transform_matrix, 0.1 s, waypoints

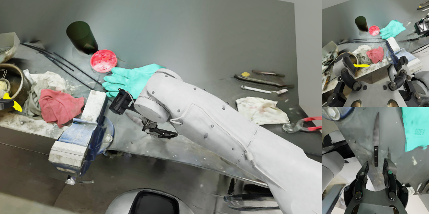R 413 79 85, 3 14 -99, 98 -22 -1, 41. L 356 449 278, 77 -30 -56, -37 -93 -1, 120. Camera 236 4 719, 35 9 -93, 24 -97 0
right matrix: 0.219 0.975 0.026 0.413 0.965 -0.221 0.142 0.079 0.144 -0.006 -0.990 0.085; gripper: 0.041
left matrix: 0.519 -0.373 0.769 0.356 -0.221 -0.928 -0.301 0.449 0.825 -0.014 -0.564 0.278; gripper: 0.120

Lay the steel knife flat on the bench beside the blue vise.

done
